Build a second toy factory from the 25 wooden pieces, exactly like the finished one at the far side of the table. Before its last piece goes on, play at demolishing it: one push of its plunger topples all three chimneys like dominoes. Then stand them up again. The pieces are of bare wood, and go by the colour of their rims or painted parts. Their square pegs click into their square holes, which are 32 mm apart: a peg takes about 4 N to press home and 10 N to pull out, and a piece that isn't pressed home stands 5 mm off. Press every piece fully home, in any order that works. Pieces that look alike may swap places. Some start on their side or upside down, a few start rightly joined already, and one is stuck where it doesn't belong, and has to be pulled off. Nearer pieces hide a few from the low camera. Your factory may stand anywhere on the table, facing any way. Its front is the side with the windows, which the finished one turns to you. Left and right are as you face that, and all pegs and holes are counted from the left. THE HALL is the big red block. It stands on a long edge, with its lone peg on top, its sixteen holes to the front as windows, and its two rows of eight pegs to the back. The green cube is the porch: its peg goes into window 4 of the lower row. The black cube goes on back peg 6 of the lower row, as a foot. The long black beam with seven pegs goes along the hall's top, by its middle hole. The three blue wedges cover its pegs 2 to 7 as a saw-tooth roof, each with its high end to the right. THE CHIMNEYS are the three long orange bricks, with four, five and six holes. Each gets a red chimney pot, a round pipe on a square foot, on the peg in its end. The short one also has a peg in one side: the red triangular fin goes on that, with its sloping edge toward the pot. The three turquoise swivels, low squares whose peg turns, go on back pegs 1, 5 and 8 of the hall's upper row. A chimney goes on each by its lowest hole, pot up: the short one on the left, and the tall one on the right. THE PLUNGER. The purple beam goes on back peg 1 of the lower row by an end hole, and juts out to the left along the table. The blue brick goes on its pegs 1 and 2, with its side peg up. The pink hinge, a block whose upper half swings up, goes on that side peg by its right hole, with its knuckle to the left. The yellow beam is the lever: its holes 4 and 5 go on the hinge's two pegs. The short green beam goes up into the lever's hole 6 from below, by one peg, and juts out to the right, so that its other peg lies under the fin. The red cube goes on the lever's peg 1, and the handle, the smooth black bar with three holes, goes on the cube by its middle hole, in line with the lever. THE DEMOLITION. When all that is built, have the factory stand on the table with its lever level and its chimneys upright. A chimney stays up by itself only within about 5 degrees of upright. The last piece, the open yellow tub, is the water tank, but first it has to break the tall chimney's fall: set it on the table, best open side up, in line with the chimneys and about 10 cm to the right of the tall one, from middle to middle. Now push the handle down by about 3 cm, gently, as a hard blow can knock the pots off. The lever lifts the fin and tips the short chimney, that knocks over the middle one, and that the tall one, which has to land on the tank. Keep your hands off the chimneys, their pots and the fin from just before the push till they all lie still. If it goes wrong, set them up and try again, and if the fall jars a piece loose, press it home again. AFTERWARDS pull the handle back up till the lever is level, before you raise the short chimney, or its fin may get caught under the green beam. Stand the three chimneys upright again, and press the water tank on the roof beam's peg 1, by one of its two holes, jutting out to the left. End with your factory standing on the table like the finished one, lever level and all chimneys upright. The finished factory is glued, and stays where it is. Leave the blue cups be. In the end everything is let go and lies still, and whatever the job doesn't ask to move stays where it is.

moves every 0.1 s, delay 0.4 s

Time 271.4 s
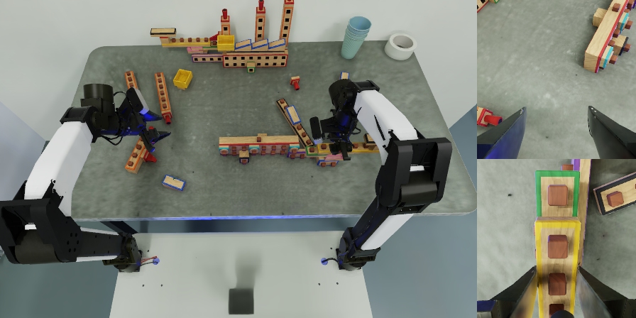C561 R571688364505600499497501600032 L447664369558569543550511414054

hold
hold
hold
hold
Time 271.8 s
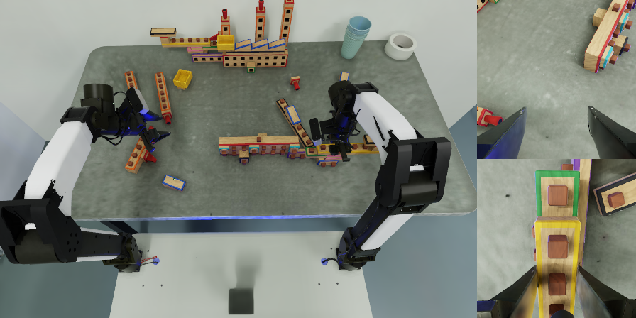C561 R571689364505600500497501600032 L447664369558569543550511414054

R499503499
R499505498499500501490
R498508496
R498510495497500502490
R498509495496500502490
R497509495496500502490
R497510495497500502490
R497510494497500502490
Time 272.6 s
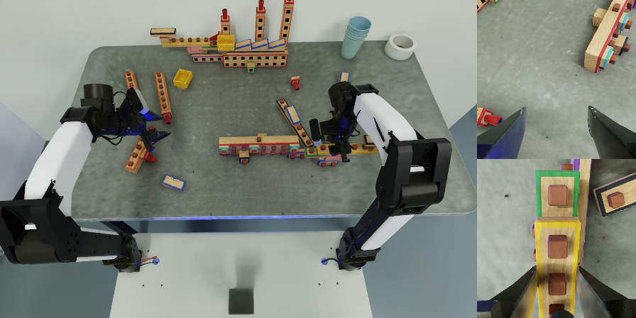C561 R571690364505600501497500600032 L447664369558569543550511414054

R497511493496500503490
R497513492495500503490
R500500500500500500490
hold
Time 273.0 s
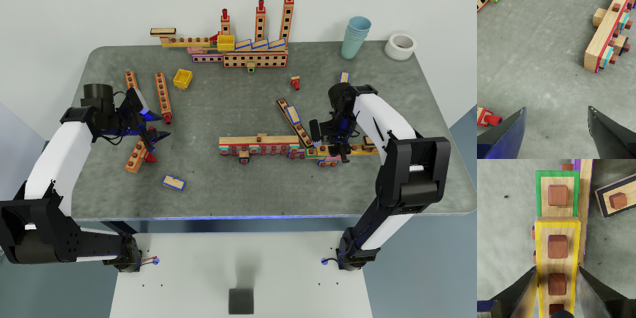C561 R571691364504600500497500600032 L447664369558569543550511414054

R500502499
R500502499
R500502499499500500524
R500502499499500500524
R500502499499500500520
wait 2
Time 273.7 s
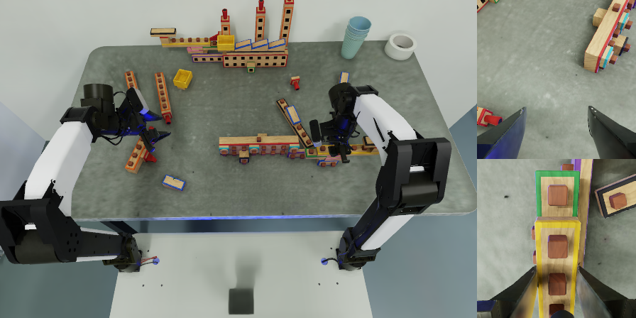C561 R571691364504600500497500600033 L447664369558569543550511414054

hold
hold
R499484501500501500500
R498467503501503501500
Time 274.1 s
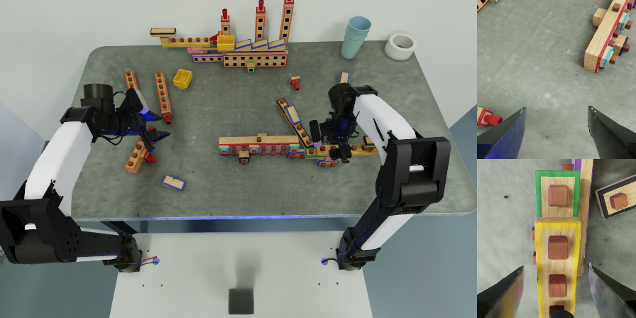C561 R571691364504600500497500600054 L447664369558569543550511414054

R493462509502509503500
R488465513502515504500
R484477517501519506500
R484485517501521506500
R485493518502522506500
R484495520503522506500
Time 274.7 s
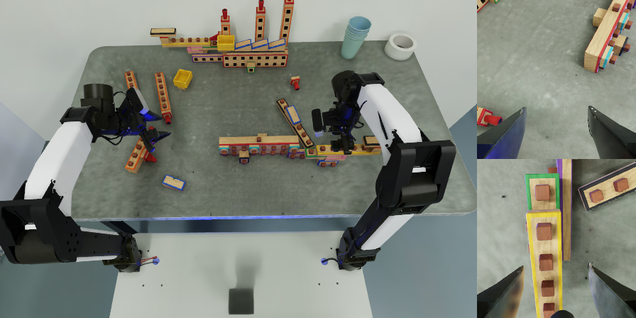C561 R570681367503600502503497600054 L447664369558569543550511414054

R484499521503522507500
R484501522503521507500
R484502523504521507500
R484502524504522506500
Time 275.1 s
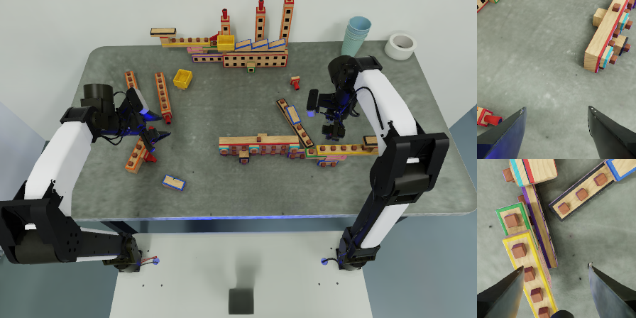C561 R565676374499600504528496596054 L447664369558569543550511414054

R484502524504522506500
R484503525504522506500
R484505525505522507500
R484507525505521507500
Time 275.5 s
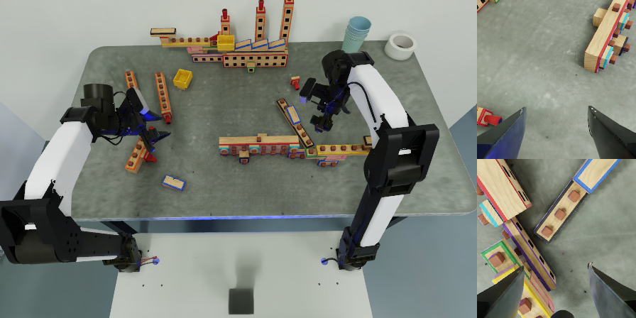C561 R560677381494600508551496586054 L447664369558569543550511414054

R484512525505521506500
R486514524504519506500
R490511519503515504500
R493511514502511503500
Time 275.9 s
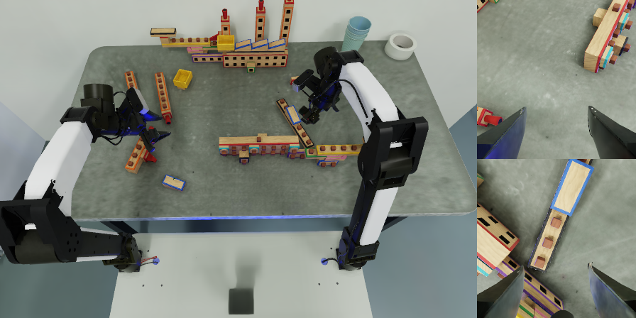C561 R555680389491599514572497569054 L447664369558569543550511414054

R493510512503508503500
R494509512503507502500
R495508510502506502500
R496507508502504501500
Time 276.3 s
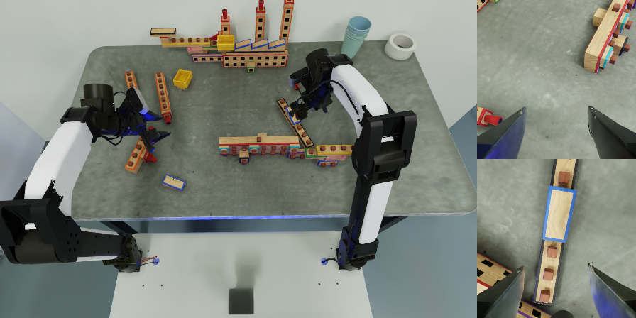C561 R550685396490598518585499553054 L447664369558569543550511414054

R496506508502504501500
R496506508502504501500
R497507507501504501500
R498506507501504500500
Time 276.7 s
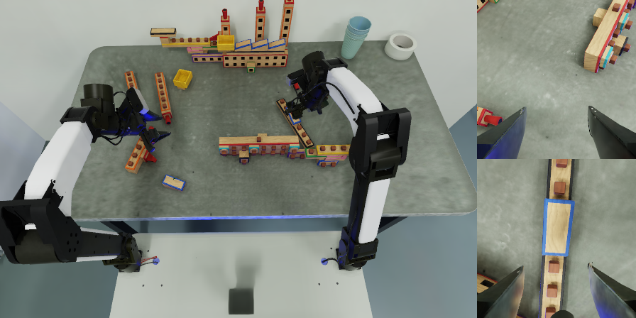C561 R549688398489597521589500546054 L447664369558569543550511414054

R498503505
R498500504
R499498504
R500498505
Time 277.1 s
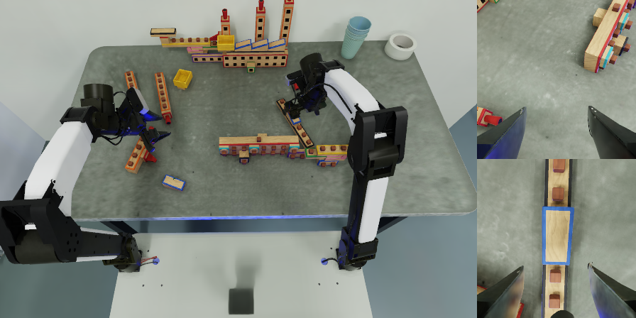C561 R548691400489597521590501543054 L447664369558569543550511414054

R500498505
R500498505
R500499503
hold
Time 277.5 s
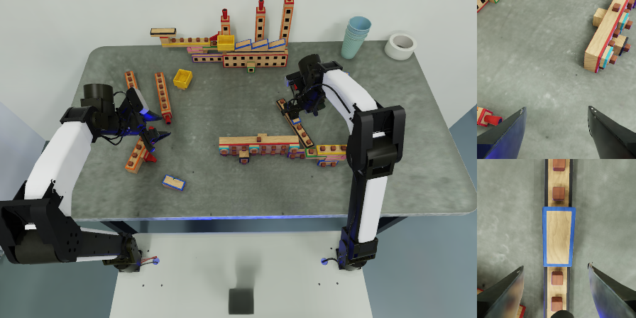C561 R547692400489597521591501542054 L447664369558569543550511414054

hold
hold
hold
R499509503
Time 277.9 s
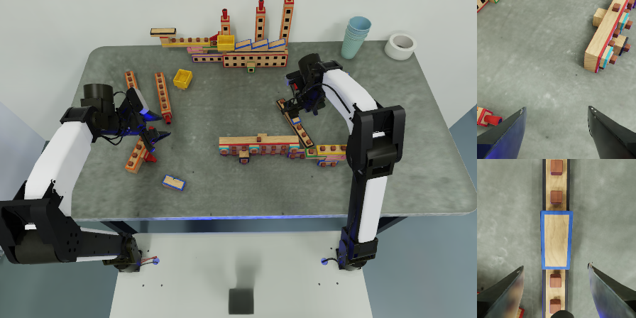C561 R547691401489597522591500541054 L447664369558569543550511414054

R498517505
R497520505501500500500
R499513503
R499509503
R499510503
R499511502
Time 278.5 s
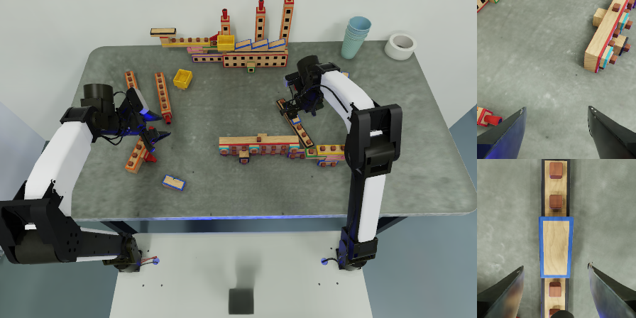C561 R547695402489597523591500541054 L447664369558569543550511414054

R500510501
R500509501
R500510501
R499510501
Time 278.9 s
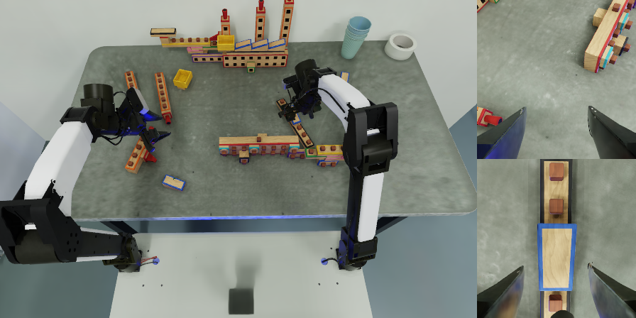C561 R546698404489596524591500541054 L447664369558569543550511414054

R500507500
R500504499
R500502498
R500502498499500500460
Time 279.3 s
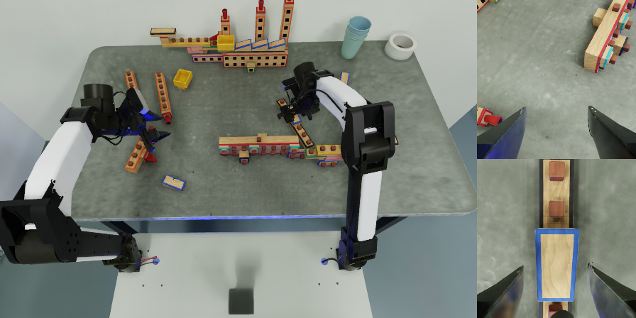C561 R546702405489596524591500541054 L447664369558569543550511414054

R501502498499500500460
R501501499500500500460
R500501499500500500470
R500501499500500500470
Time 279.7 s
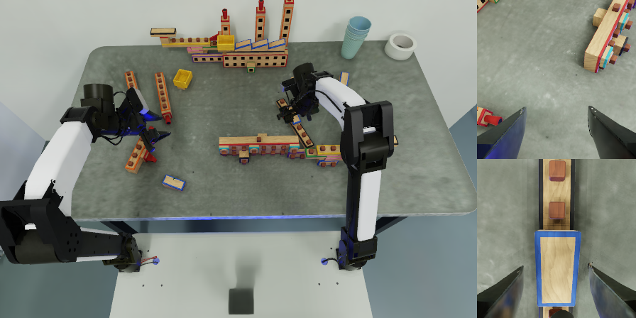C561 R546703405489596524591500541048 L447664369558569543550511414054

R501501499499500500470
hold
hold
hold
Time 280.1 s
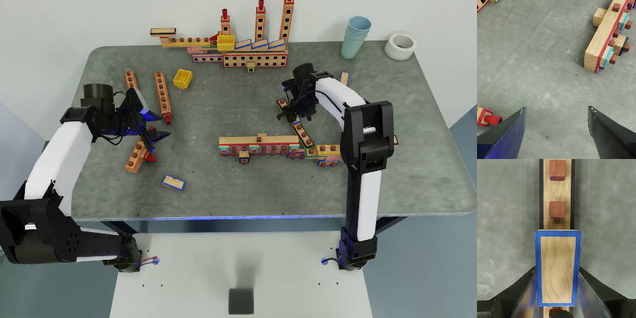C561 R546703405489596524591500541031 L447664369558569543550511414054

hold
R499484497499498500490
R497468496500497500490
R492452494501492501490
R485442494503487501490
R480446488502482501490
R477453483501479501490
R477462482501478501490
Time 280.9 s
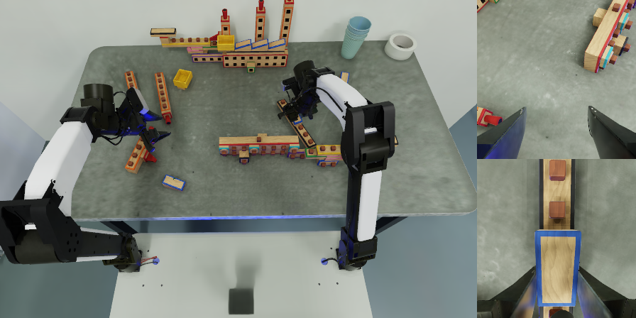C561 R546698403490597521590500543031 L447664369558569543550511414054

R477467483502478501490
R477474484502478501490
R477478484502477501490
R477480484502477502490
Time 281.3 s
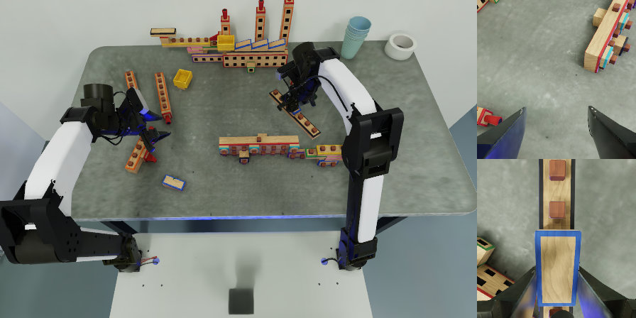C561 R540680398485597519580501560031 L447664369558569543550511414054

R476481484502477502490
R476481484503478502490
R476483483503478502490
R476487483502478502490
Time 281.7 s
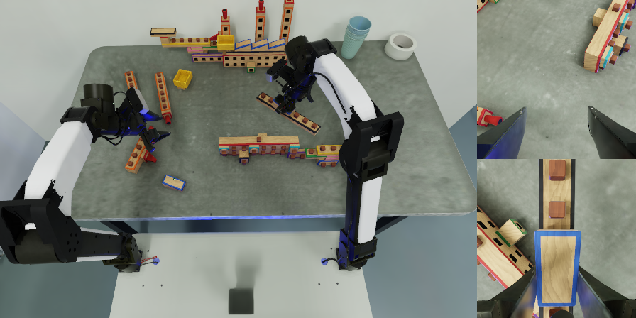C561 R533673392481597513561501579031 L447664369558569543550511414054

R476489484502477503490
R476499484502477503490
R476508484501478502490
R479515486501481502490
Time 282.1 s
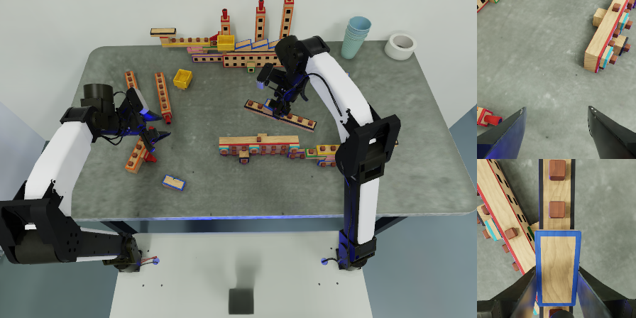C561 R526669385478597508538501592031 L447664369558569543550511414054

R482515491502485503490
R486513495503489503490
R487507497503491504490
R489502497503493504490
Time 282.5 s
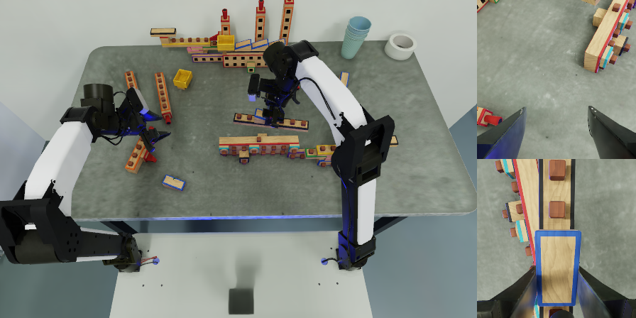C561 R519672379477597500513503599031 L447664369558569543550511414054

R492499498502496503490
R492498499502498503490
R493499499502498503490
R493500499502499503490
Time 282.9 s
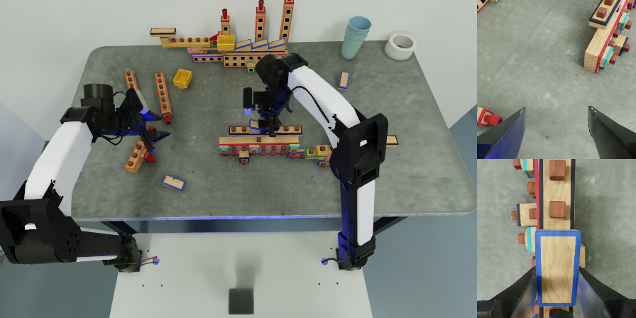C561 R516679376476597497500503600031 L447664369558569543550511414054

R493499499502499503490
R492499500502499503490
R493500500502499503490
R493500499501499503490
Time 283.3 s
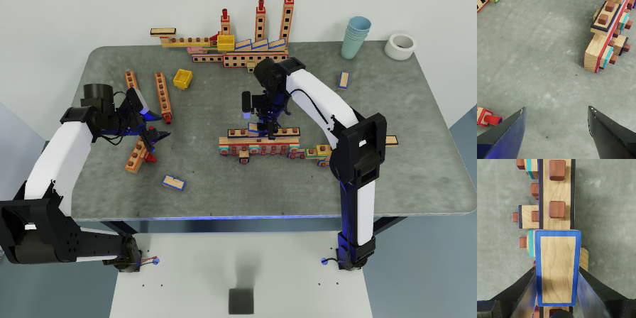C561 R515681375476597497498503600031 L447664369558569543550511414054

R494497500
R494495500501500503490
R494495500502500503490
R494495500501500503490
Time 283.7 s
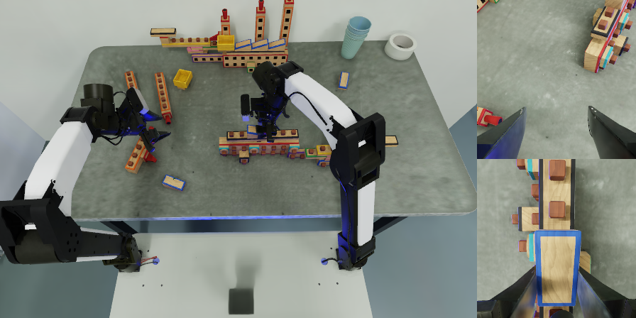C561 R514683375476597497497502600031 L447664369558569543550511414054

R495494500
R495493500
R496494500
R497496501
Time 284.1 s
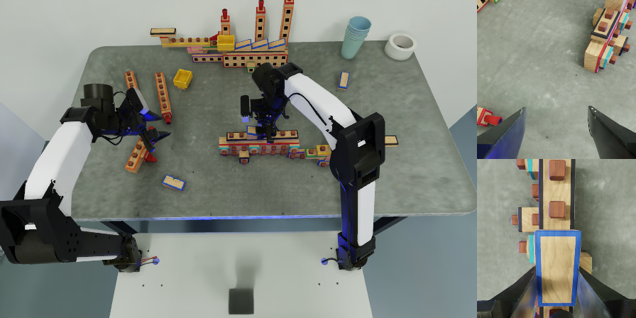C561 R514684375476597497497502600031 L447664369558569543550511414054

R498498501
hold
hold
hold
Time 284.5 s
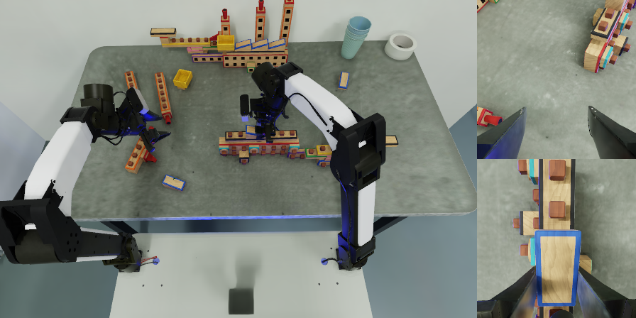C561 R513682375474597498497502600031 L447664369558569543550511414054

R500501500
R499501500501500500490
R499502500
R499503499
R500504499
R500505499501500499490
R500504499
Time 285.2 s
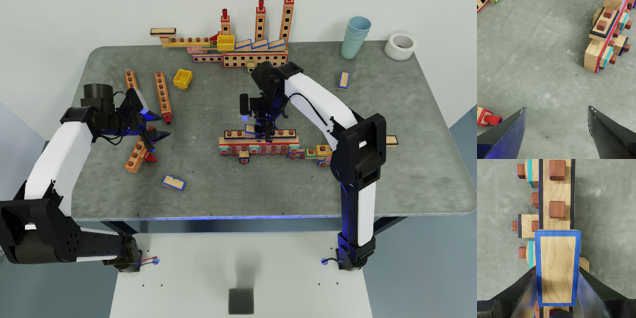C561 R512682375473596499497501600031 L447664369558569543550511414054

R501503500
R502502501
R503502500
R503503500
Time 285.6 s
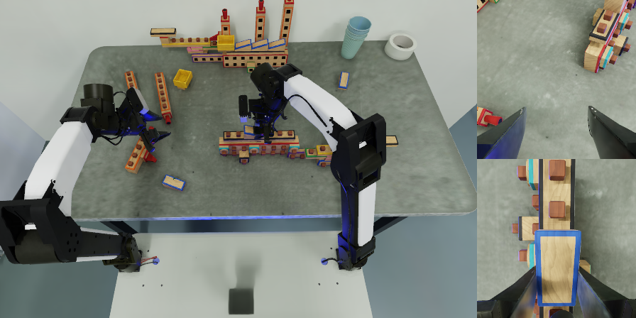C561 R511683375473596499497500600031 L447664369558569543550511414054

R503504500
R502505501
R501504501
R501504501
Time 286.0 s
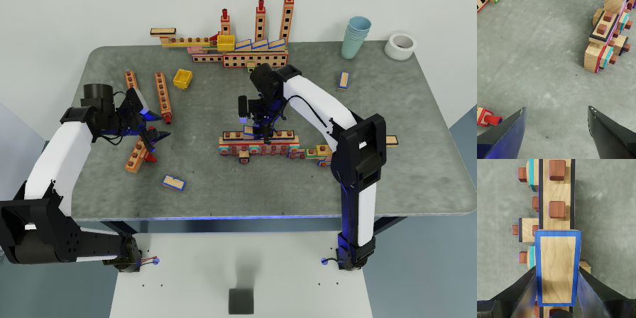C561 R511683375473596499497500600031 L447664369558569543550511414054

R501505500
R501505500
R501505501
R501506500
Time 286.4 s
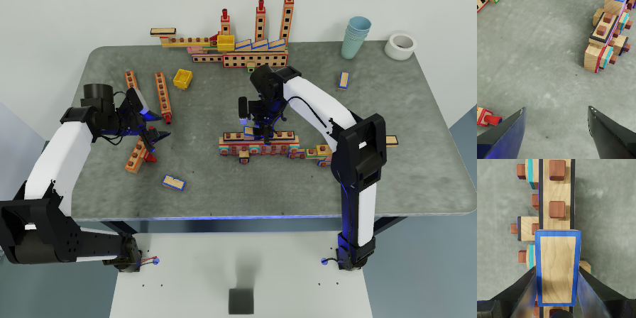C561 R511684375473596500497499600031 L447664369558569543550511414054

R502508499
R503510499498500498490
R503513498497500498490
R503514498497500498490
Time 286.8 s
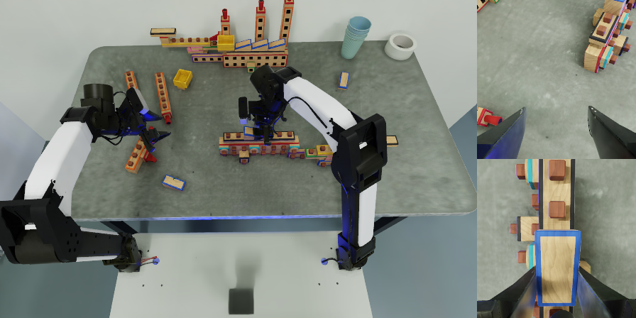C561 R511684375473596500497499600031 L447664369558569543550511414054

R503511498
R504512497497500498490
R505513496497500497490
R506514495496500497490
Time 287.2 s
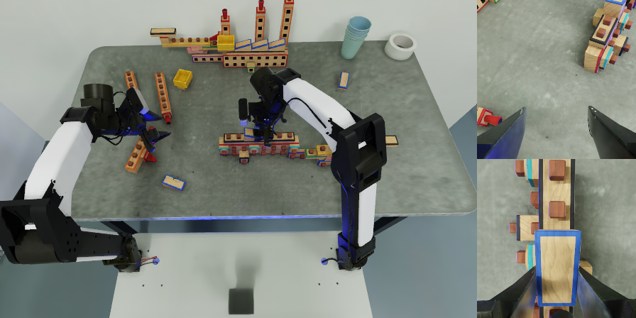C561 R512686375473596500497499600031 L447664369558569543550511414054

R507515495496500496490
R507516495496500496490
R508518494495500495490
R509520493495500495490
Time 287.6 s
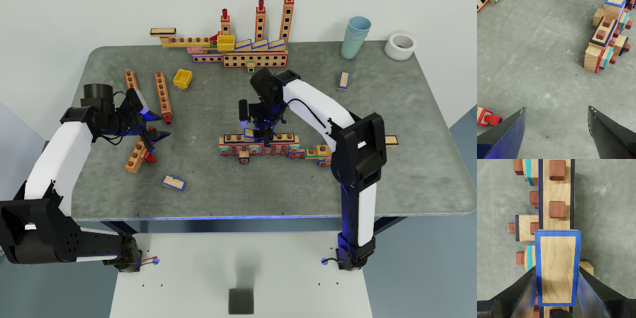C561 R512687374473596500497500600031 L447664369558569543550511414054

R509522492495500495490
R500500500500500500490
R500500500
R502503499
R502504499
R502503499499500499524 L499508492498506505500
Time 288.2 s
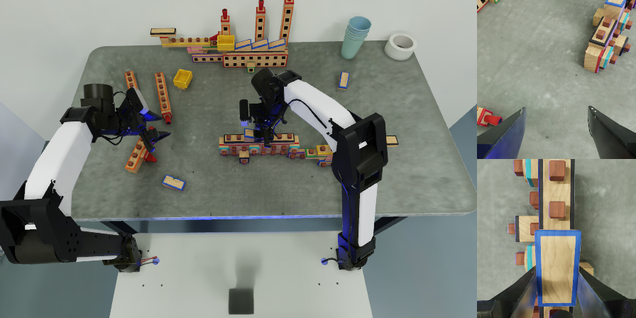C561 R512687374472596500497500600031 L447664369558569543550511414054

R502503499499500499524 L498515485497512509500
R504488499499500499520 L498520480496516512500
R505473499 L498521480496516512500
R505473500 L498515486497512509500
R505471498 L497513487498511508500
R505466498 L498513486498512509500
